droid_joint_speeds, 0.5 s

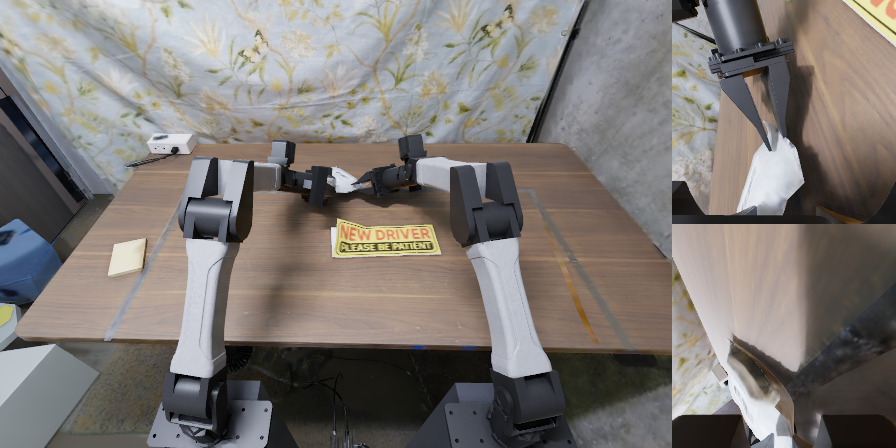R joints 10 148 118 -15 -35 85, 582 -10 41, 47 66 -58, -65 -19 -73, 13. L joints -8 139 103 -9 51 97, 589 64 35, 34 -83 -45, -62 16 -77, 51. Camera -124 24 623, 69 2 -72, 2 -100 -2

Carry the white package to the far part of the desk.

[0.02, -0.08, -0.47, 0.72, 0.11, -0.13, 1.00, 0.31, -0.21, -0.26, -0.07, 0.46, -0.15, 0.33]
